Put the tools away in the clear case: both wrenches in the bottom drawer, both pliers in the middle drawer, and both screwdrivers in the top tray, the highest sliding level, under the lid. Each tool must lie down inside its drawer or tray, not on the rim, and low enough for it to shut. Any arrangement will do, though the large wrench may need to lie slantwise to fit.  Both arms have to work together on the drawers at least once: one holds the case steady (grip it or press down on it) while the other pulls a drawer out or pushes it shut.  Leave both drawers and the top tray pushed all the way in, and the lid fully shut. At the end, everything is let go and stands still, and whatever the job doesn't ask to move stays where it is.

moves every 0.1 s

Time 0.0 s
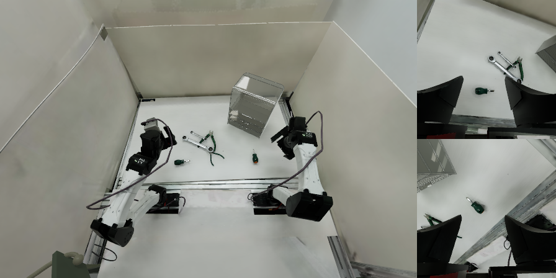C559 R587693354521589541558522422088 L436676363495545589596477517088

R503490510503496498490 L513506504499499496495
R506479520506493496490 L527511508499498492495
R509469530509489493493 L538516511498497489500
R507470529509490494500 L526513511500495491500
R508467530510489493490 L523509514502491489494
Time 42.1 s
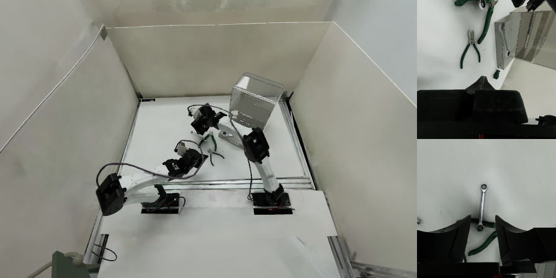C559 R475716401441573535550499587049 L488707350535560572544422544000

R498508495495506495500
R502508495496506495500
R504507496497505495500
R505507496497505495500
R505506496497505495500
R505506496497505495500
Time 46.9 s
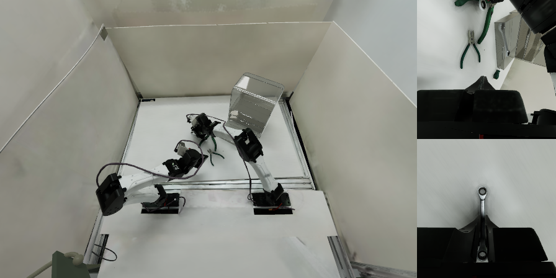C559 R471734402445574539557499582009 L488707350535560572544422544000

R506445495496500495491
R503426498498500497491
R503415498
R505434497
R507463494
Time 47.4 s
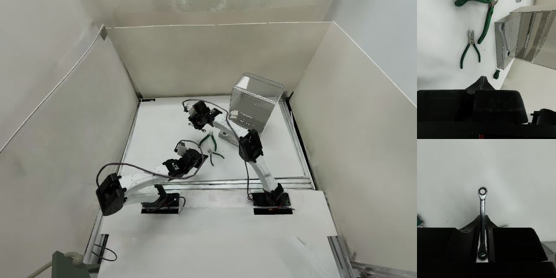C559 R470711404445574539557499582009 L488707350535560572544422544000

R510492491497500496491
R509499492497501496491
R505495497
R503493499
R502492500
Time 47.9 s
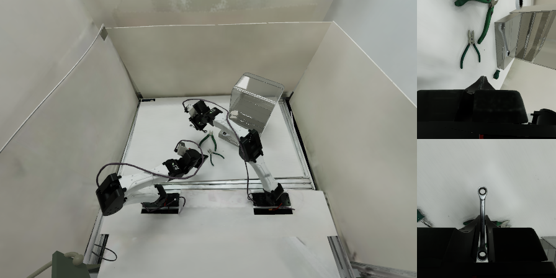C559 R472711401448578536557501582009 L488707350535560572544422544000

R502492500
R502492500
R501491501
R501492501
R501492501
R501491501
R501492501
R516492502507498499491
R531493502511496497491
R539490503514494496491
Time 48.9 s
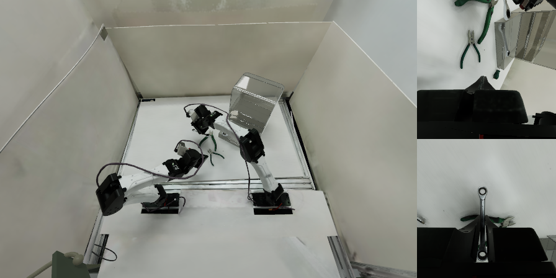C559 R477721397453582531555500584009 L488707350535560572544422544000

R540468513522493499491
R539451524528492503491
R536451524529493503491
R537456522528492502491
R537464522528491500491
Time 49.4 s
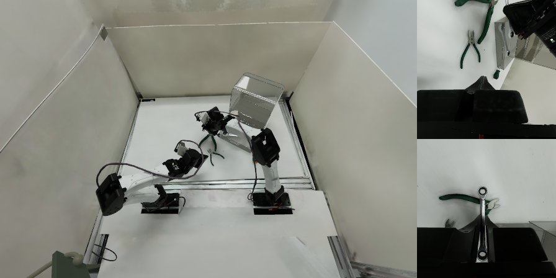C559 R494718398452578541547483587009 L488707350535560572544422544000

R536470519525492499491
R539470519525492499491
R539468519526491499491
R536467517526491499491
R536467516526490499491
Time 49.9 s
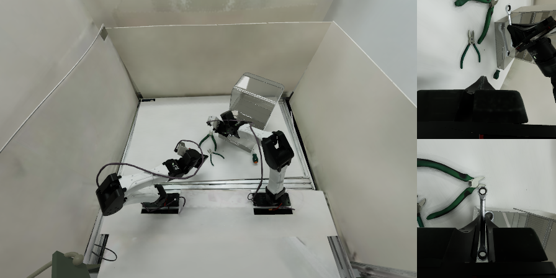C559 R511720399453573550538466586009 L488707350535560572544422544000

R536469515526489499491
R530471513523490500491
R531473512523490499491
R529473512523489499491
R530478510523489499491
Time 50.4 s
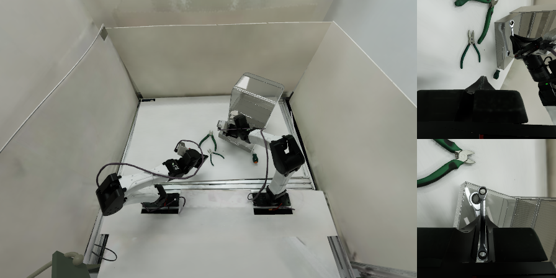C559 R526721400451567556528451582009 L488707350535560572544422544000

R530481511522489499491
R521488515520491500491
R512495518517492500491
R503501520514494501491
R499510521511495502491
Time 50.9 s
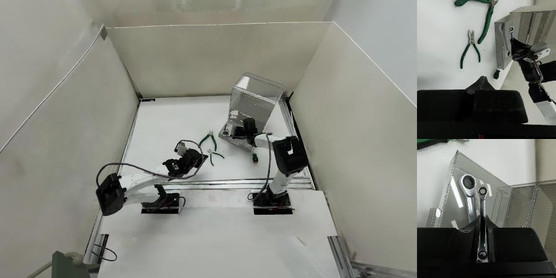C559 R535724403448560561521440577009 L488707350535560572544422544000

R500518518508497501491
R501518515506498501491
R501512516507498502491
R501512513506498502491
R502509509504498501491
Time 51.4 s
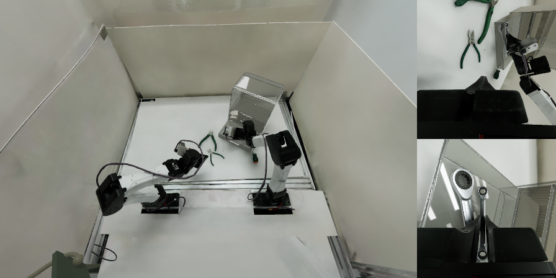C559 R535732408446555564521436574009 L488707350535560572544422544000

R502506504
R502506499499499500514
R503507498
R503507498498500500516
R503510495496500499505
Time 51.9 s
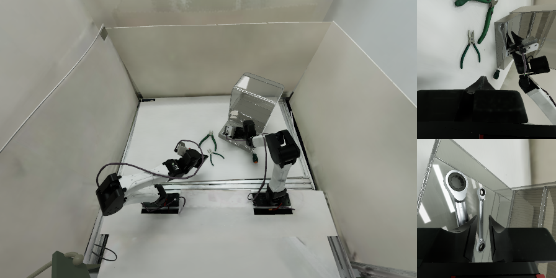C559 R535731410445552566521433571023 L488707350535560572544422544000

R503511494496500499500
R503512494495500499500
R503512494495500499500
R503512494495500499500
R503497494496500499500
R503482495496500499500
R501468491496500499500
R499454488497501499500
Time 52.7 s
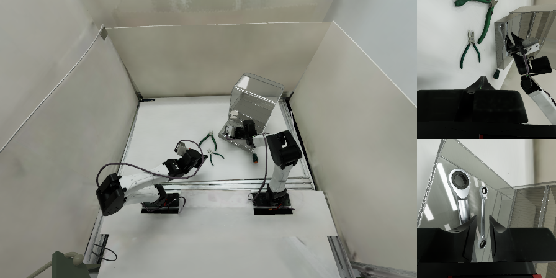C559 R535730407446556563519436574024 L488707350535560572544422544000

R496442490
R498433494503503503500
R499432495504505505500
R502435493502507506500
R503449495502507505500
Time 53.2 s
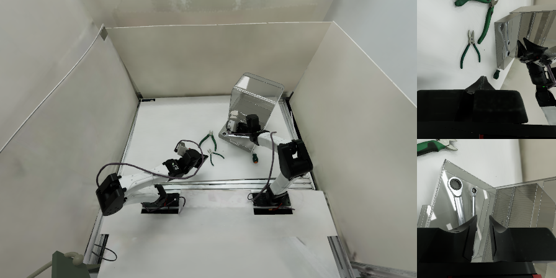C559 R536712404447555564523436574024 L488707350535560572544422544000

R506449495501509507495 L506504508500500502500
R510448494501511510495 L511508515500501504500
R514441493501513512500 L517511522500501505500
R512445498503511511500 L516502521502501503500
R513441499504512511495 L520493524504502500500
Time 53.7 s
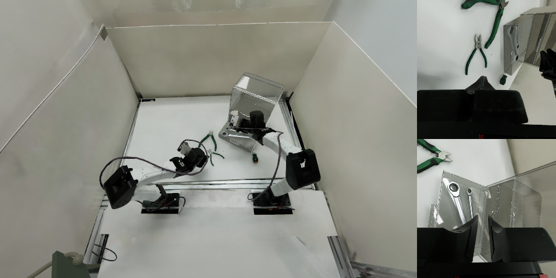C559 R538699400447552568534440572019 L490714354529565570549427548000

R517443498502514511495 L523492525504502500500
R520441495501515513500 L524497529504502502500
R517446496502513511500 L520498523503502502500
R517443495503513511500 L519498523503502502500
R517444494502513511500 L519498525503502503500
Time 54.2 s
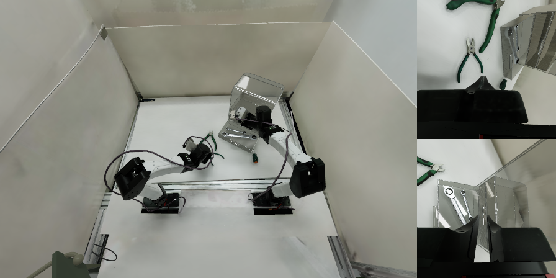C559 R542686398451547573549446568016 L496717360527566570552429547000

R520441493501515513500 L522500530503502504500
R518448494502512511500 L518499524503502503500
R518446493503513511493 L517500524503502503500
R518446491502513511493 L517500525503502504500
R520441490502515513495 L521503530503501505500
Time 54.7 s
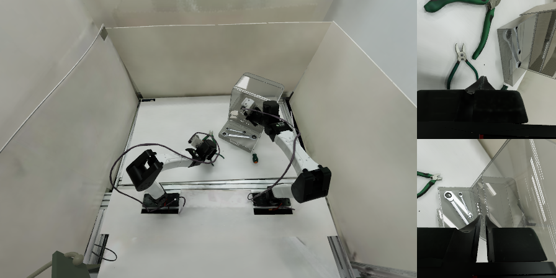C559 R547673396455544578563453562009 L502721368525568569557432546000

R518447492503512511500 L516501525503501504500
R518446490503513511500 L514502524503501504500
R519447488502513511500 L513502526503501505500
R520444488501514512500 L517503530503500505500
R518450489503512510500 L514503526503500505500
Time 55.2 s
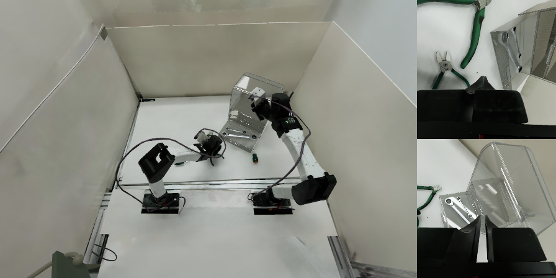C559 R552658395461540583575461554008 L509724375522568569560434546000

R517455489503512510491 L509504522503500505500
R514462488502510508491 L506503519502500505500
R515462490502510508500 L506502519502500505500
R514461491503509507500 L505502518502500505500
R512466492503508506500 L503502515501500505500
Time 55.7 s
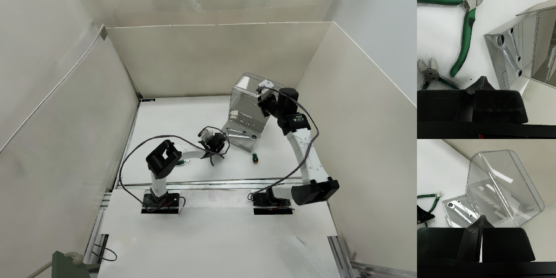C559 R555649392464538586582468548000 L513726379521568570562435545000

R511472493503508505500 L501503513501500505500
R510476495503507505500 L501503513501500505500
R510476496503507504500 L500503512501500505500
R510474496503507504500 L500502512501500505500
R510473496504506504500 L500502513501500504500
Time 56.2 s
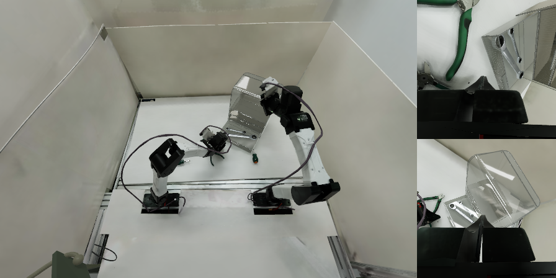C559 R556644391467537587585471545000 L514727381520569570563437544000

R509478498504506504500 L499501511501500504500
R508484499503505503500 L498501510501500503500
R506485499503504502500 L497500508501500503500
R506485500503504502500 L497499508501500503500
R506484500504504502500 L497499508501499503500
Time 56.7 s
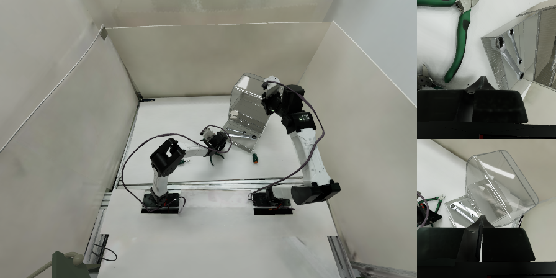C559 R557644390467538587586473544000 L514727382519569570564437544000

R506483500504503501500 L497499508501499503500
R506483500505503501500 L497499507501500503500
R505483500505503501500 L498499507
R505483500505503501500 L498499507
R505483500505503501500 L498499507
R505483500505503501500 L498499507
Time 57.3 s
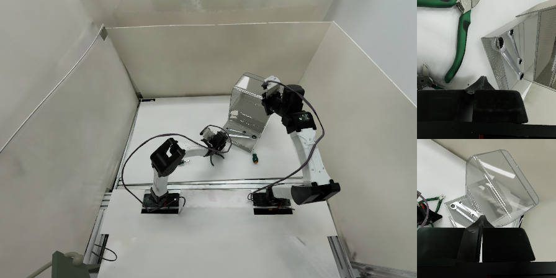C559 R557644390468538587586473544000 L514727382519569570564437544000

R505483500505503501500 L498499507
R505483500505503501500 L498499507
R505484500504503501500 L498501504
R504487500504503501500 L498502502
R502492500502502501500 L499502500
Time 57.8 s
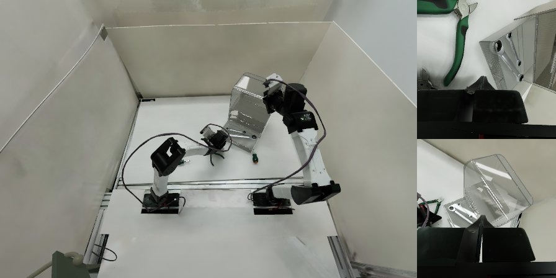C559 R558641390469535588587472541000 L514727384518568571565438544000

R501497500
R501497500
R500497500
R500497500
R500497500
R500497500
R500497500
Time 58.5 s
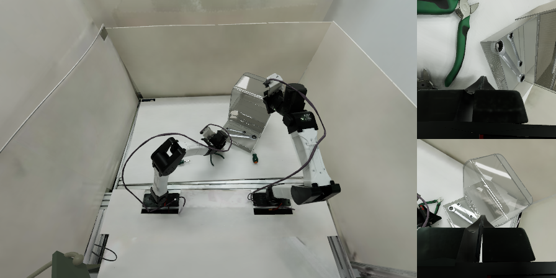C559 R558640390470535589587473540000 L514727384517569571566438544000

R500497500
R500497500
R500497500
R510496511501503503500 L502500503
R520495522501506506500 L503501507
R528495531500508509500 L505501510
R528498537499508510500 L504503511
R525500538499507511500 L504503510
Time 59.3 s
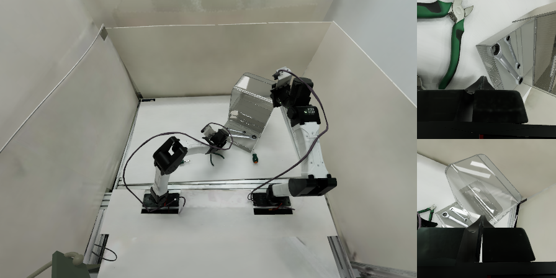C559 R569639399478533592593479530000 L515728387517568571565438544000

R523498536499506511500 L505503509500500499500
R523496535500506511500 L506503509
R523496536500506511500 L508502510501500497500
R522497535500506511500 L509501511501501496500
R520503538500505510500 L511500515502501495500
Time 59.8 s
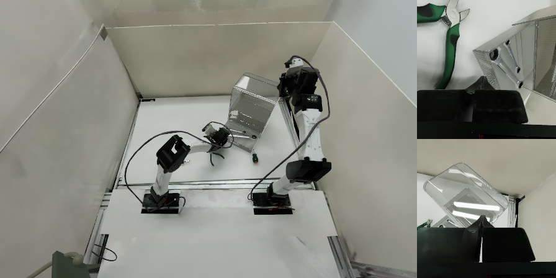C559 R580637413486532594598491518000 L517730391516568571565438544000

R518507540500504509500 L515498518503502493500
R514509537500502507500 L518496518503502492500
R511511539500501506500 L522496520504503491500
R510513540500500505500 L526494525505503489500
R508511535501500503500 L526492525505503488500
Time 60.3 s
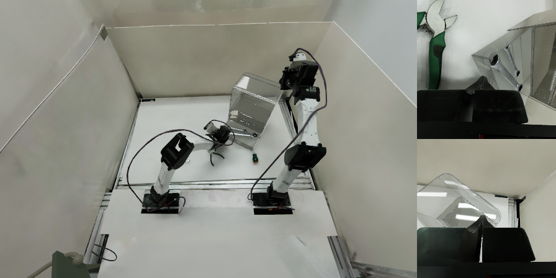C559 R586641428489532594599498512000 L520732398517566573563435543000

R503519523501498502500 L529490530506504486500
R498526510501497502500 L531489533507504485500
R495525502502496502500 L535489537508504484500
R494521497502496501500 L536489539508504483500
R495506495505497500500 L533488536508504485500
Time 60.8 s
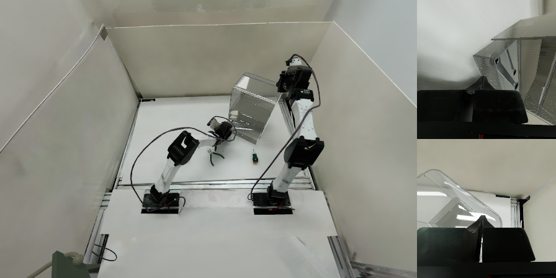C559 R587651433488532594599500512000 L528733410524559577556427539000

R494510492503497501500 L531486533507504486500
R495510493501497501500 L528485528506504488500
R494510494499497501500 L526485524505504490500
R495511495497497501500 L523485520504504491500
R496512495496498501500 L521485517503504492500
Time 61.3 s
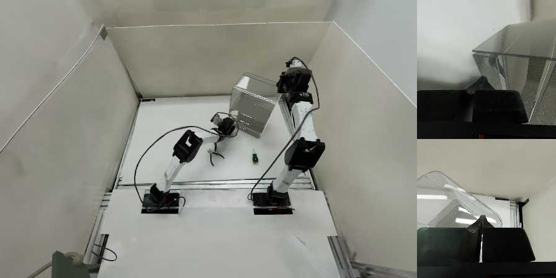C559 R587651433488528595599499512000 L535733420529553580551421535000

R498512496496499501500 L519487515502503494500
R499513497496499500500 L517491514501503495500
R498513497496499500500 L513493509500503496500
R498513497495499500500 L511491507502503494500
R498514497495499500500 L506489500502503493500
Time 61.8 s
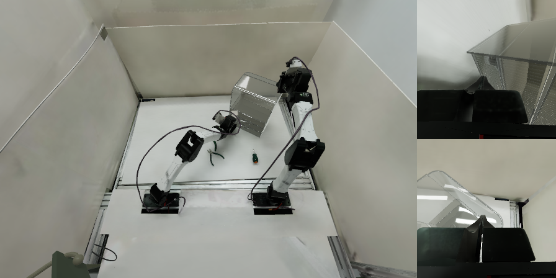C559 R587651433489527596599499512000 L538733423529555579552422535000

R498513497495499500500 L503487495503502493500
R498509496495499500500 L500487490503502493500
R498505496495499500500 L496486485503502493500
R498501496495499500500 L494477482503502493500
R498497498496499500500 L492476478502502494500
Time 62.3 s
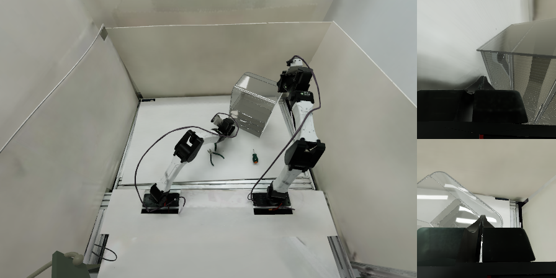C559 R587648432488528595599499512000 L535736420529554579551421535000

R499503499496499500500 L491467473503501494514
R499510500495499500500 L491457468504500493507
R499516500495499501500 L494452470505500493506
R499515500495499500500 L503444474508497489512
R499513501496499500500 L512436478512495486517
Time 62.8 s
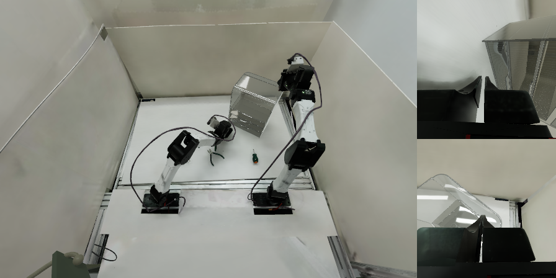C559 R587647432488528595599499512000 L530728411528552581550421534014

R499513501496499500500 L513439480512493484513
R499512501496499500500 L514446476514491481521
R499512501496499500500 L515451474515489478520
R499512501497499500500 L514460472516488475534
R499511501497499500500 L516465470517487473521
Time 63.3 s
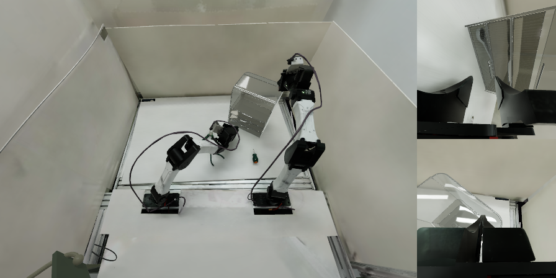C559 R587647432488529595599499512000 L535719402526536589536410526053

R499510501497499500500 L517465475518487471533
R499510501497499500500 L517466481517486470520
R499510501497499500500 L515476497512490477514
R499510501497499500500 L511488508507493485500
R499510501497499500500 L509489518504496490500
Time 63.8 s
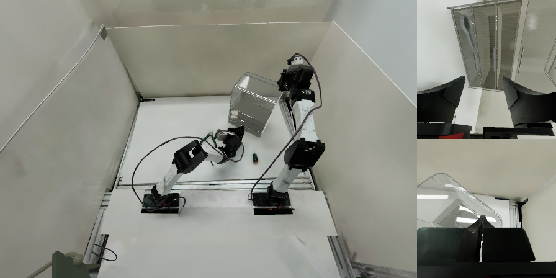C559 R587648432488529595599499512000 L543713397522518596515402515079

R499510500 L507483515503498490500
R499508500 L507483513502499492500
R499505500 L506490510501500494500
R499503499 L508494509501501495500
R499503500 L507499508500501497500
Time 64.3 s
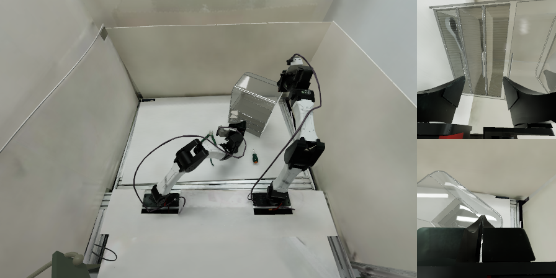C559 R587649432488531595599500512000 L545708403520513597509401511079

R499503500 L505502506
R499503500 L506501506
R499503500 L507499506499502498500
R499502499 L507499506499502498500
R499502499 L505501504499502498500
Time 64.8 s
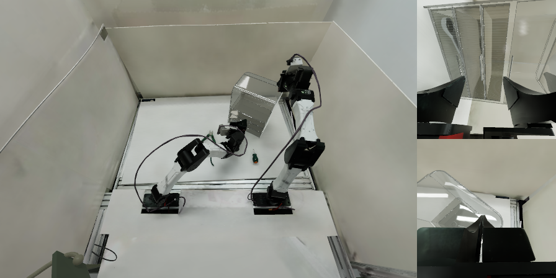C559 R587649432488531594599500512000 L547708405519513597509401511079

R499502500 L504503501499503498500
R499502499 L503503499499503498500
R499502499 L504503499499503498500
R499502499 L504502498499503498500
R499502500 L504502499499503498500
R499502500 L504502499499503498500
R499502500 L504501499499503498500
R499502500 L504501498499503498500
R499502500 L504501499499503498500
R499502500 L504501499499503498500
R499502500 L504501499499503498500
R499502500 L504501499499503498500
R499502500 L506501501499503498500
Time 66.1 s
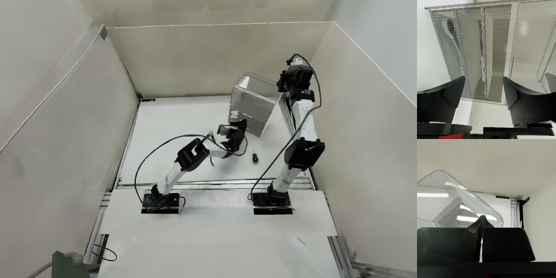C559 R587649432488531594599500513000 L546709406519513597509401512079

R500502500 L508501504499503498500
L509501507499503498500
R500502500 L509502508499502498500
R500502498501499499500 L509502507
R500502496503499498500 L509502507
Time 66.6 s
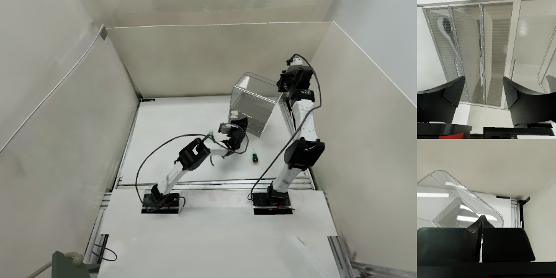C559 R587650432487531594599500513000 L549709409519513597508401512079

R501507496503499498500 L508499505500502498500
R502507496503500498500 L506495504501502498500
R501506493 L505492503501502497500
R501506493 L505489502502502497500
R501508494 L506490503501503498500
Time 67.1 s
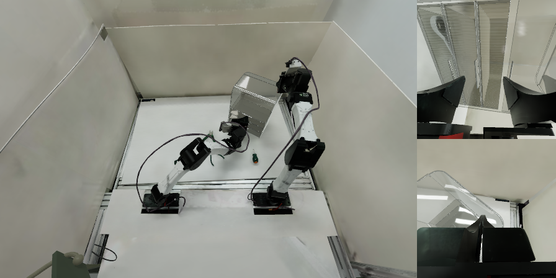C559 R587651433487526596599498514000 L550707411519512598506401511079

R502510494496501501500 L507494503501503498500
R502513495495501501500 L507498505
R502514496494501501500 L508501506
R502514496494501501500 L508501505500502500500
R502514496494501501500 L507500505
